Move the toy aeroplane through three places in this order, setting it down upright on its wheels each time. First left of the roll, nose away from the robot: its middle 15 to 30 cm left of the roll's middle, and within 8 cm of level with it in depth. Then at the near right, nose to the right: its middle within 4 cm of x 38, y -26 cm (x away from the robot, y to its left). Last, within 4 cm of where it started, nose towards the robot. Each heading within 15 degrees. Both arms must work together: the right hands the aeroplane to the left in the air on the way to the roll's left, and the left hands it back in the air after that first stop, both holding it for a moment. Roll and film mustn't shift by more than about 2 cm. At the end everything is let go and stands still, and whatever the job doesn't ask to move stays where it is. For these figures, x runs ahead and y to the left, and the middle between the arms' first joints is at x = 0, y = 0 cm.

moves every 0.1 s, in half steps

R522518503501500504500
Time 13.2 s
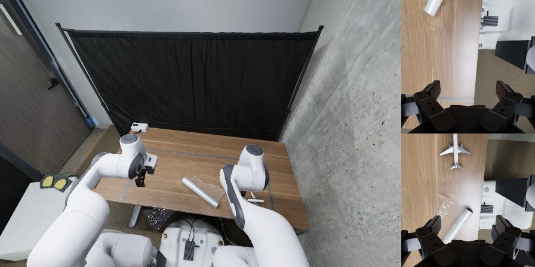C547 R555716350501600500494501400085e546631231 L428715359499600501493500400085e421632240

R543538509500500510500
R563558512500500516500
R578576511499498520500
R581584512497496522500
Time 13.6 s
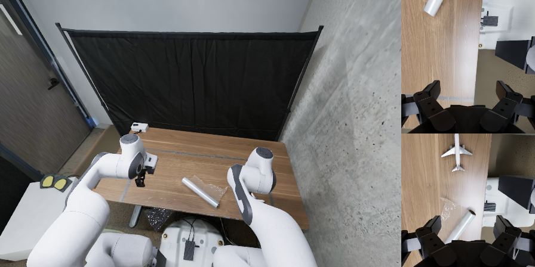C547 R563721351494600502493502400085e548630234 L428715359499600501493500400085e421632240

R577586513496496524500
R572586516498496526500
R570584518499496529500
R550564515499498520500
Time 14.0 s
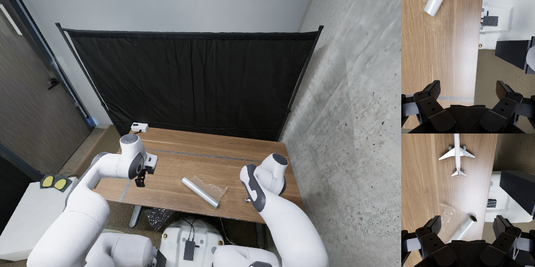C547 R573730352484599502494501400085e551627242 L428715359499600501493500400085e421632240

R554562516497498520500
R555562520499498522500
R563568522499496527500
R553558519499496520500
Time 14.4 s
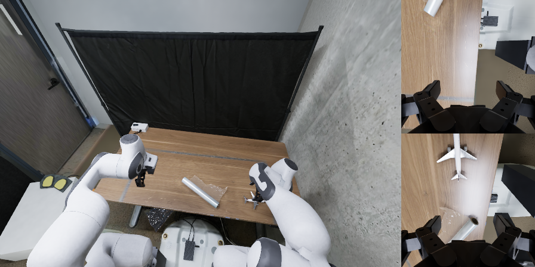C547 R581739353471596503494501400085e555625253 L428715359499600501493500400085e421632240

R559564521497496520500
R556568524497496520500
R561576528498496524500
R548562520498496518500
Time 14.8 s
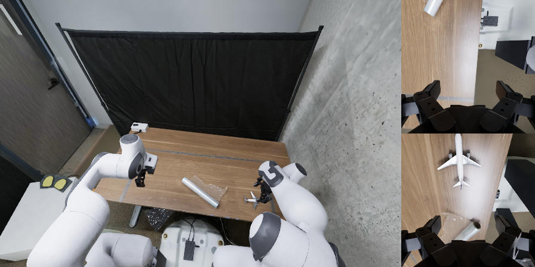C547 R588746354463593504493502400085e558624264 L428715359499600501493500400085e421632240

R553568518496494517500
R553570519497494520500
R559574521498494524500
R549562517498494518500
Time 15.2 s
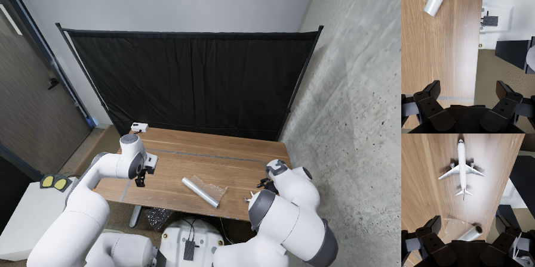C547 R595754356454589505493502400085e561626280 L428715359499600501493500400085e421632240

R556566514496494516500
R552566513497496514500
R548560512499496514500
R547556512499496512500
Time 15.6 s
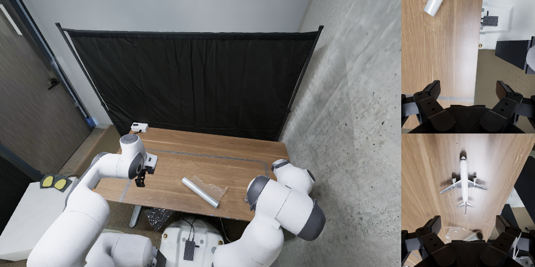C547 R603763358449586503494500400085e564631296 L428715359499600501493500400085e421632240

R537546509500496510500
R529540509500496508500
R520534511500496506500
R516530510500496506500
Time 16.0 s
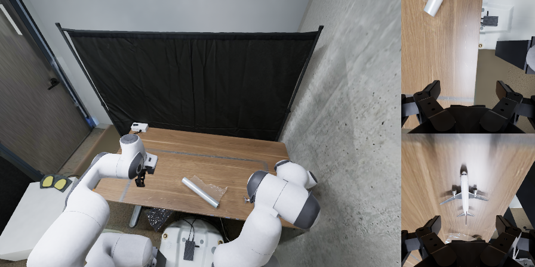C547 R607768358448585502495499400085e566635304 L428715359499600501493500400085e421632240

R514528510500498506500
R512526509502498507500
R513526507502498507500
R513526507502496507500
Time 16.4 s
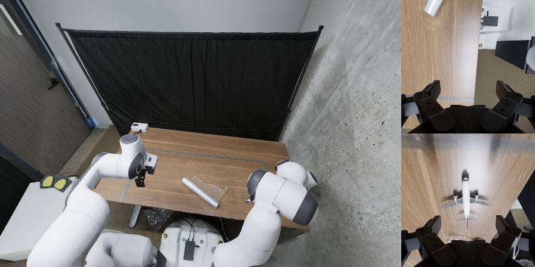C547 R609770359448585502494499400085e567637306 L428715359499600501493500400085e421632240

R511524507503496505500
R506520508503498505500
R502516507503498505500
R500514506503498505500
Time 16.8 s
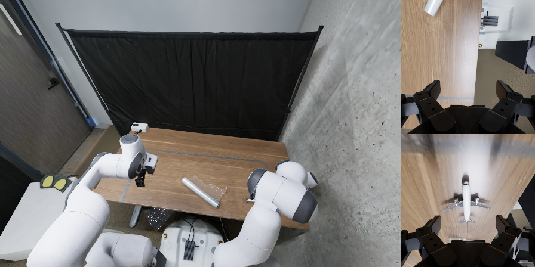C547 R610771359448585502495499400085e568638308 L428715359499600501493500400085e421632240

R500512506503498505500
R500512506503498505500
R501512504
R501510502
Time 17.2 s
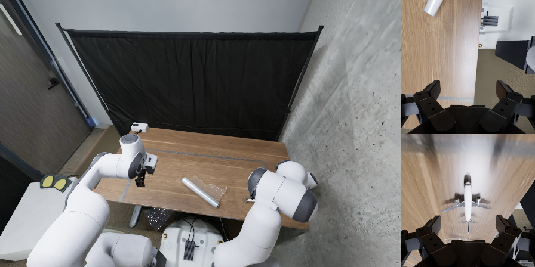C547 R610772359446584503495500400085e569639309 L428715359499600501493500400085e421632240

R502506500
hold
hold
R498494501
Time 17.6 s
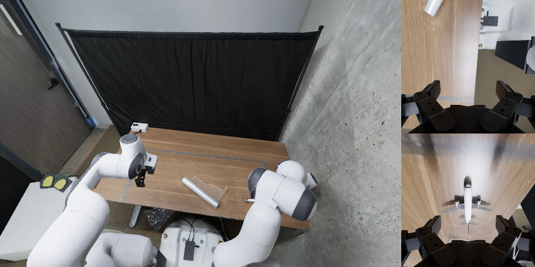C547 R611773360446584502496500400085e570640310 L428715359499600501493500400085e421632240

R498494500
R498496500
R498496500
R498496500
R498496500
R498496500
R498496500
R498496500
R498496500
R498496500
R498496500
R498496500
R498496500
R497498497
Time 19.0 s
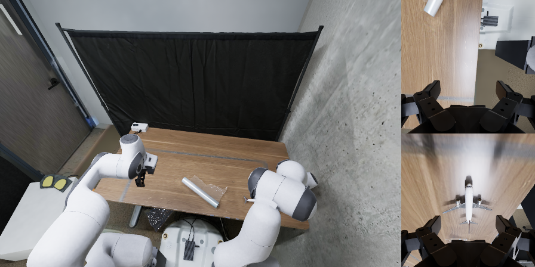C547 R611773360446584502496500400085e570640310 L428715359499600501493500400085e421632240

R497500497
R497500495
R497502495
R497500495
R497500497
hold
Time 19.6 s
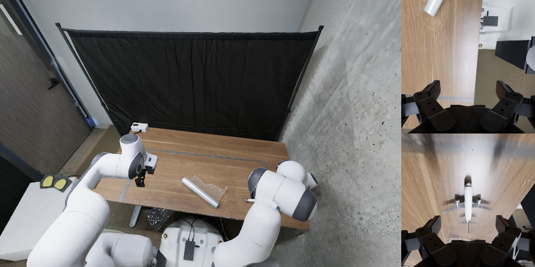C547 R610773360445584502496500400085e569639309 L428715359499600501493500400085e421632240

hold
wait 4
R504524501498500500491
R504540501498500500491
R506554501498500500493
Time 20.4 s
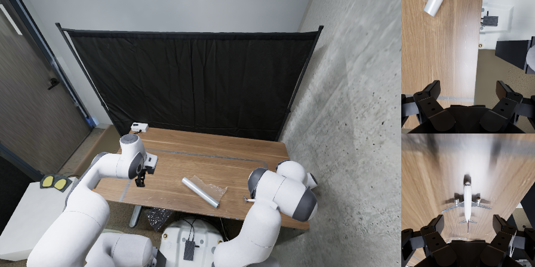C547 R610773359445584502496500400076e569639309 L428715359499600501493500400085e421632240

R509564504
R513558505
R516556504500500498461
R517550506502498499461
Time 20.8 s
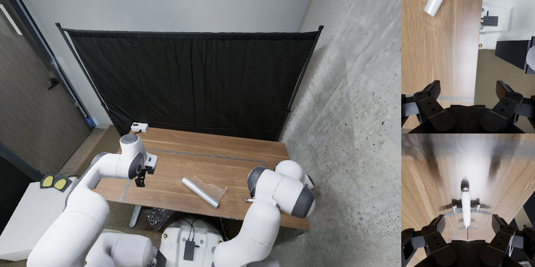C547 R609778359445584502494498400074e570641312 L428715359499600501493500400085e421632240

R518546509504498499464
R518544509504496499479
R518544509504496499495
R518544509
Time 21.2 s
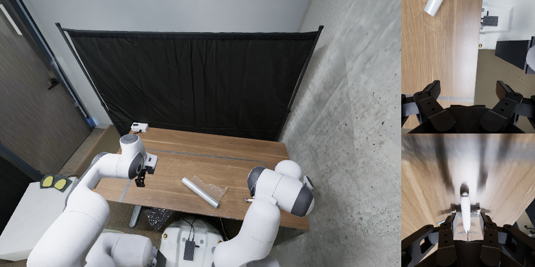C547 R609781359445584502493498400037e571643314 L428715359499600501493500400085e421632240

R518544511
R518538511
R520534511
R520530511
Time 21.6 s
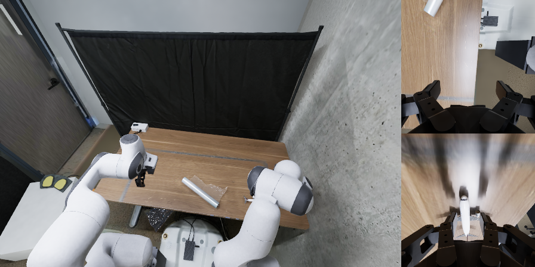C547 R608783358445584502493498400037e571644315 L428715359499600501493500400085e421632240

R520526511
R519526513
R519526513
R518524511
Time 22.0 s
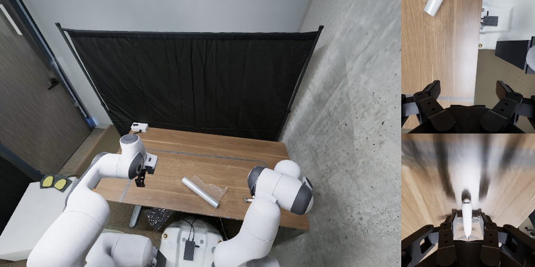C547 R610784359446584503494500400037e572645316 L428715359499600501493500400085e421632240

R513520505
R508512502
hold
R498494501
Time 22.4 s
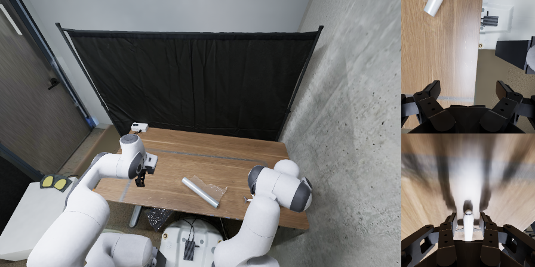C547 R611787360446584502496499400037e573647318 L428715359499600501493500400085e421632240

R496490501
R496490501
R494490499
R494490499
R494490499
R494490499
R494490499
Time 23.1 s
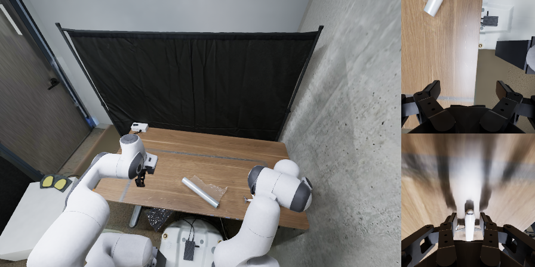C547 R612787360446584502496500400037e573647318 L428715359499600501493501400085e421632240

R495492497
R495496495
R496498493
R496500493
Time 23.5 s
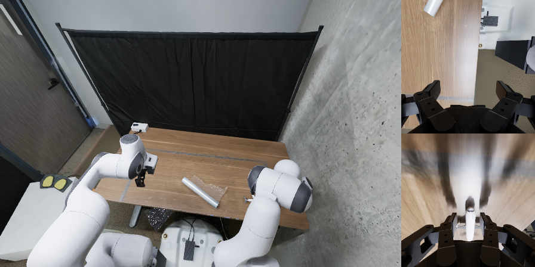C547 R611786360446584503496500400037e573647317 L428715359499600501493501400085e421632240

R497500495
hold
hold
hold
hold
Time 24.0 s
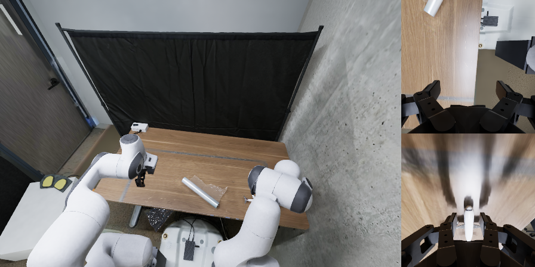C547 R611786360445584503495500400037e573646317 L428715359499600501493501400085e421632240

R502502500498500500463
R502502500498500500463
R502502500498500500466
R502502500498500500482
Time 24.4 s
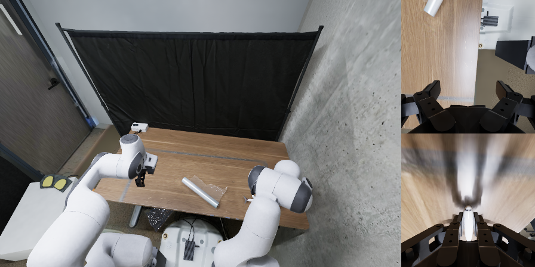C547 R611786360445584503495500400016e573646317 L428715359499600501493501400085e421632240

R502502500498500500484
R502502500498500500484
R498476500498500500484
R494450500
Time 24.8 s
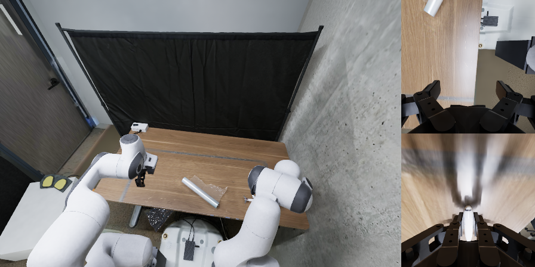C547 R611786360446584503495500400016e573646316 L428715359499600501493501400085e421632240

R475426502
R456410501
R447412499
R429422495502496500490
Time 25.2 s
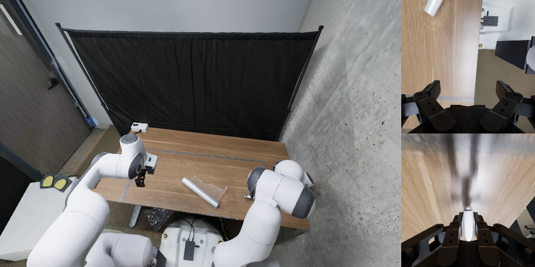C547 R607775362446584502494499400016e569640310 L428715359499600501493501400085e421632240

R418434492
R409442492500494500490
R433460489
R430468493500494498490
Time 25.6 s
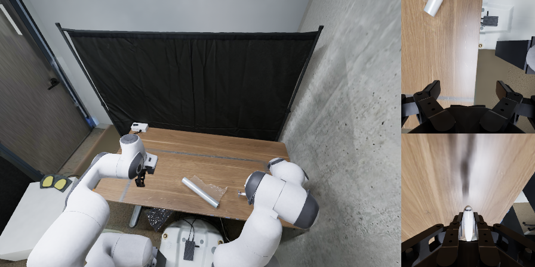C547 R595767363444583501497499400016e564634302 L428715359499600501493501400085e421632240

R427472494501494496490
R417474496501494496490
R433480498501494496490
R426480500501494496490
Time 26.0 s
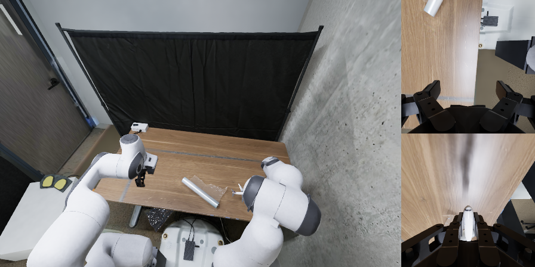C547 R585764363444583500499499400016e561631297 L428715359499600501493501400085e421632240

R424480499501494494490
R413480501501492494490
R432484499501494494490
R428486498501492494490
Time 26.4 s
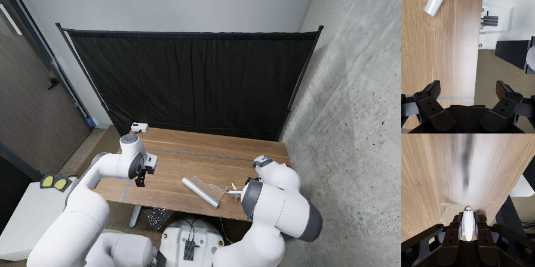C547 R574761364444583498501499400016e559628292 L428715359499600501493501400085e421632240

R426486500503492495490
R416488499503492497490
R432490499503494497490
R427490502503494497490
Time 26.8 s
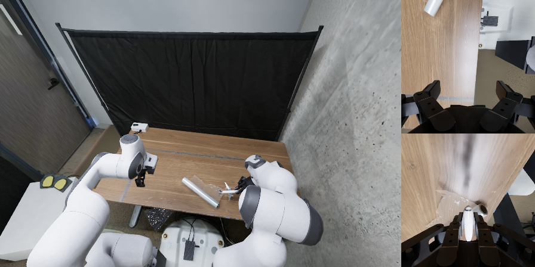C547 R562760364444583495506498400016e556627288 L428715359499600501493501400085e421632240

R423492503503494497490
R412492507503494497490
R428492507
R422492507504498499490
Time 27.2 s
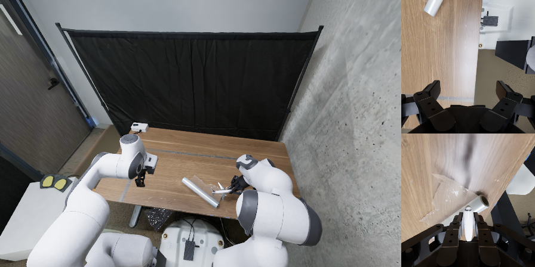C547 R552759364446584492510498401016e554626286 L428715359499600501493501400085e421632240

R418494508504498499490
R409494510506496501490
R428494509
R424496508504498499490 L514508503500498500493
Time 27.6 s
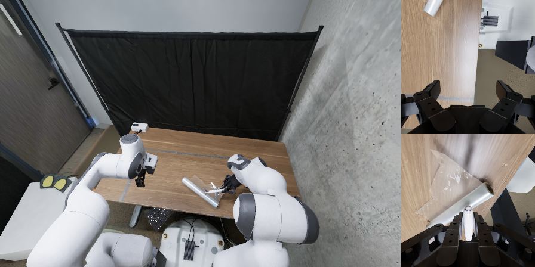C547 R540758365446584491513498401016e552626285 L428715359499600501493501400085e421632240

R419496509504498499490 L526516504500494498493
R407496510504496499490 L539524508500492498494
R426496508 L537526507499492498500
R422496507 L551538509499488496490
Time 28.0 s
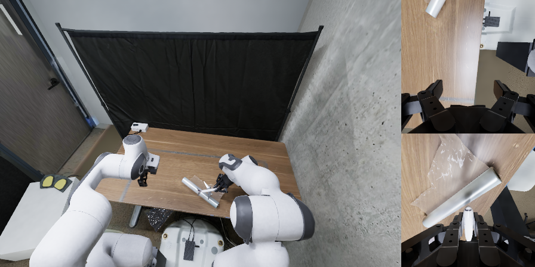C547 R527758366447584489517498401016e549626285 L431716359498600501495501400077e422631241

R419498509504498501490 L561548511498484493490
R411498511504498501490 L573556514498480491491
R430500509 L559548511498484493500
R425502512504498501490 L561552511498482493489
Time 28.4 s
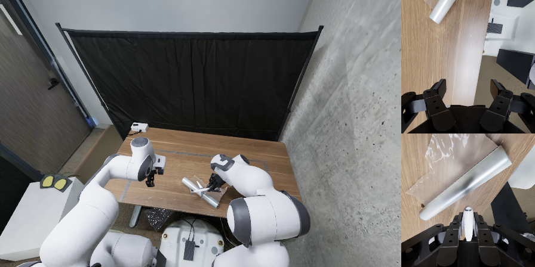C547 R516758366447584488519498402016e547626285 L439721361500600502502502400067e422630244

R420502515504498501490 L567556513498478491489
R409504518504496501490 L577564515499474489490
R425506518 L561556511498480491500
R420508521 L562560509496480493493
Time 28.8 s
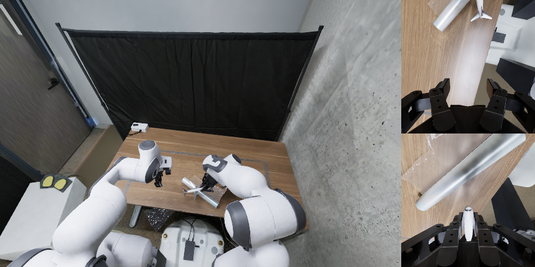C547 R505757366447584488522499402016e545626285 L447728363502600502511502401056e424628249

R418512525502498500490 L562562509496480493493
R415514528 L564564510498478491494
R430516526 L552554507498484493500
R436518525 L546550505498488493500
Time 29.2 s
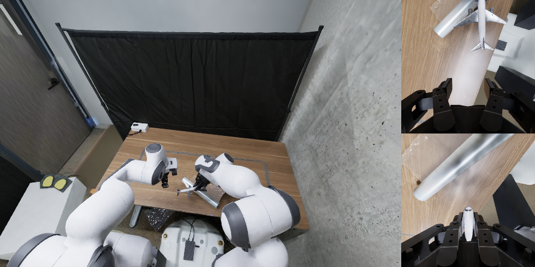C547 R495756367447584487523500403016e543626286 L454735364504600502519501402050e425626255

R444518525500500500490 L540544506497490495500
R448516526 L538542505497492495500
R450516525 L534540502497492495500
R457514524 L532536502497494495500
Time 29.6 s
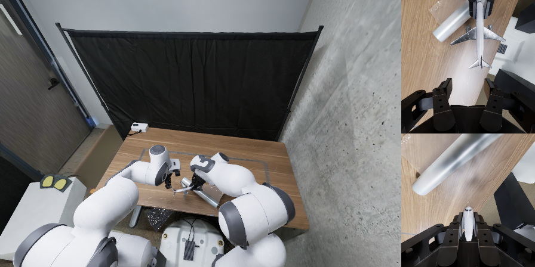C547 R490757367447584486524500403016e541627288 L458738365505600502521501402050e426625259

R462514521 L529532501499494496500
R466514522 L525528500499496498500
R466514520 L525526500
R466514520 L523528500
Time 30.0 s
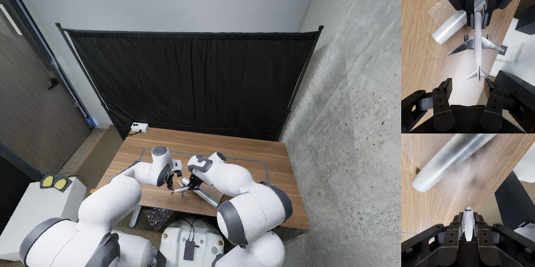C547 R486757368447584486524499403016e540627289 L460741365505600502521501402050e427625262

R466514520 L523528500499496496500
R470514519 L521524499499496496500
R477514519 L517520498497496495500
R481514520 L513516497497496497500
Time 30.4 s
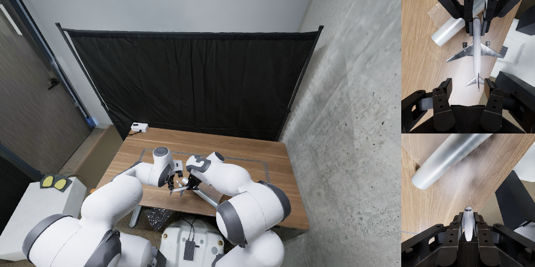C547 R484757368447584486524499403016e539628290 L461743366505600502521501402050e427624264

R485514519 L513514497499496498500
R485514517 L513512497499496498500
R491510512 L513512497499496498500
R494506507 L511512497
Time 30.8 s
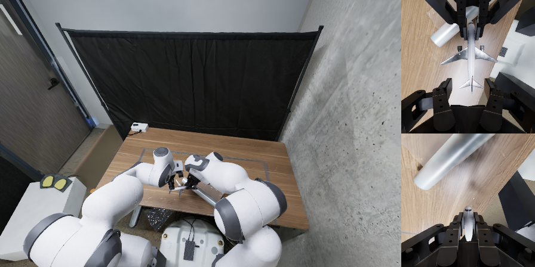C547 R482759370447584487523499403016e538628292 L462744365506600502522501403050e427624265

L509510498
L504506499
R503494497
R503494497
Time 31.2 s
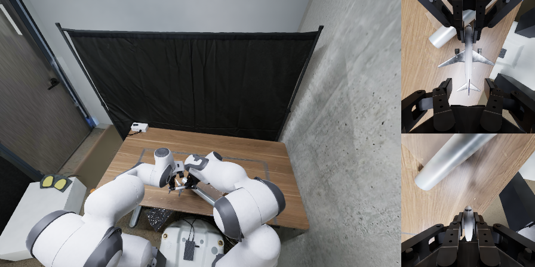C547 R482759371447584487523499403016e537629293 L463745365506600501523500403050e427624266

R503494497
R503494497
R503494497
R503494497
R503494497
R503494497
R503496497
R503496495
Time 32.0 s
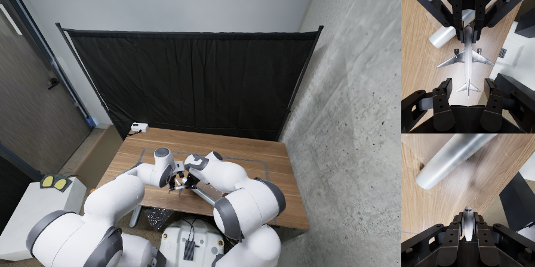C547 R481759371447584487523500403016e537629293 L463745365506600501523500403050e427624266

R503500495
R504500493
R504502493
R503502495
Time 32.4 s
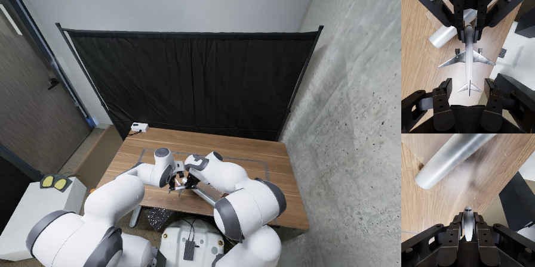C547 R482759370447584487523500403016e538629292 L463745365506600501523500403050e427624266

hold
hold
hold
hold
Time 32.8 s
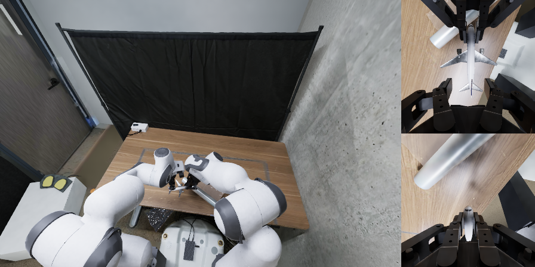C547 R482759370447584487523500403016e538628292 L463744366506600502523500403050e427624266

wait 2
L500522498
L503542497
L505544497
L506554500498500500493
L510556502498500500493
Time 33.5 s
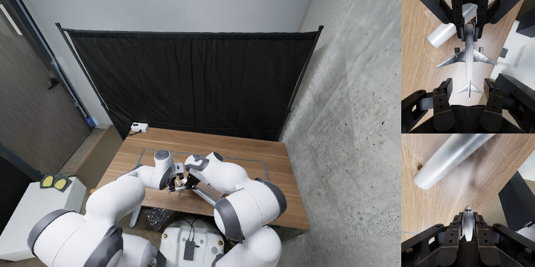C547 R482759370447584487523500403016e538628292 L463748365506600503523501403046e428624267

L511554505498500500494
L511552505
L511544505
L509538504498498500494
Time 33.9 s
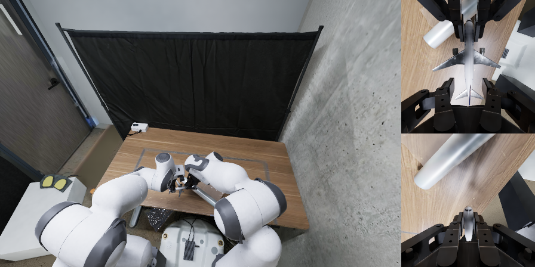C547 R482759370447584487523500403016e538628292 L463753365506600502523501403043e428624272

L509536504498498500494
L507534504498498500495
L507536504
L507534504
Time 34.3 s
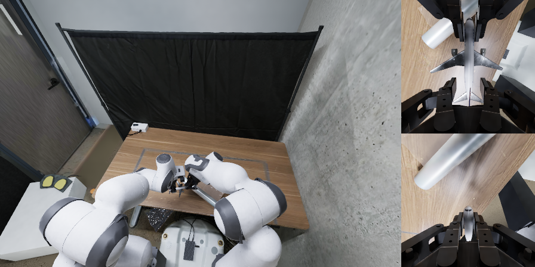C547 R482759370447584487523500403016e538628292 L463756365506600502523501403037e429624274

L507528504
L505524503
L505518503
L505516505
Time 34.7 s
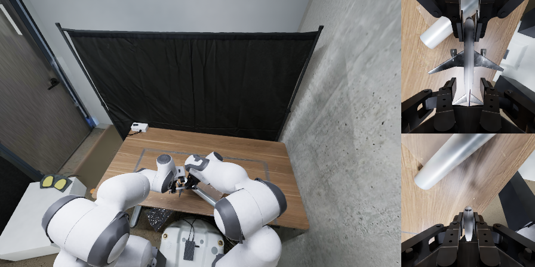C547 R482759370447584487523500403016e538628292 L464757365506600502523500403037e429624276

L505516505
L505516505
L505516503
L503512503
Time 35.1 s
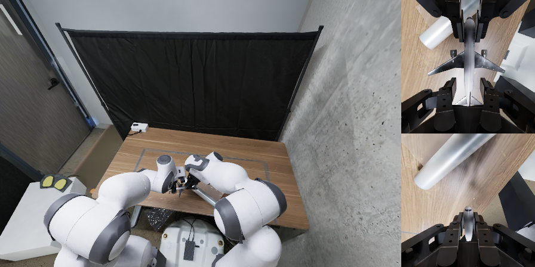C547 R482759370447584487523500403016e538628292 L464759365506600502524500403037e429624277

L503506503
L501500504
L501496504
L501494504
